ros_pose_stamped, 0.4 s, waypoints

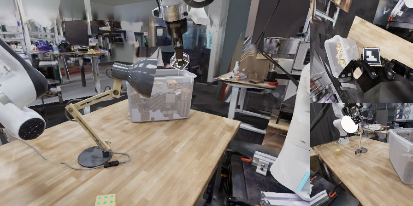R 440 -128 424, -5 -45 -89, -27 87 -42, 57. Camera 283 589 505, 32 -88 -35, -94 -35 1
pose: {position: {x: 0.4401, y: -0.1280, z: 0.4242}, orientation: {x: 0.126, y: -0.965, z: 0.225, w: 0.053}}
gripper: {position: 0.0571}

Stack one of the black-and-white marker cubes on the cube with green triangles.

pose: {position: {x: 0.3689, y: 0.0227, z: 0.3837}, orientation: {x: 0.374, y: -0.892, z: 0.237, w: 0.094}}
gripper: {position: 0.0169}
